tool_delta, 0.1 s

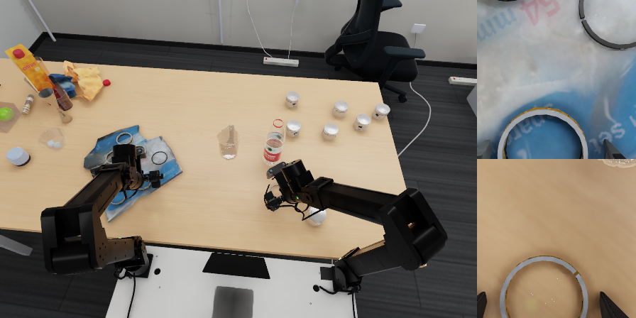R 145 855 410, -26 86 43, 85 0 52, 73. L -325 843 443, -6 90 42, 99 0 13, 72. Camera 867, 1 84 54, 100 -1 0

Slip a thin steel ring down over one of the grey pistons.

R503501497499500500499 L500500500500500500501
